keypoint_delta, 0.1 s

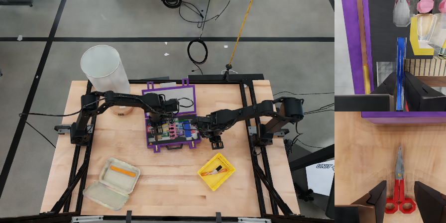R 227 1032 324, -1 100 0, -11 0 99, 27. L -67 1006 386, 1 100 0, 11 0 -99, 5. Camera 1055, -1 91 41, 100 1 0

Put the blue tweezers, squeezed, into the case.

R500506501502500494501500503 L500500500499500505500500494
